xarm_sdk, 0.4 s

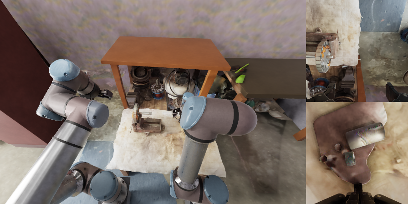R 508 -197 14, 0 1 -100, -86 51 0, 0. L 372 330 422, 49 2 -87, -3 100 1, 87. Camera -114 20 895, 70 3 -71, 4 -100 -1
right.set_servo_cartesian([508.0, -196.6, 13.5, 179.8, 0.9, -120.4])
right.set_gripper_position(3)
left.set_servo_cartesian([371.8, 330.0, 421.9, 179.4, 29.4, -178.8])
left.set_gripper_position(849)

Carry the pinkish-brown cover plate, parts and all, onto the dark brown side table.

right.set_servo_cartesian([506.3, -200.8, 13.6, 179.8, 0.9, -120.9])
left.set_gripper_position(850)
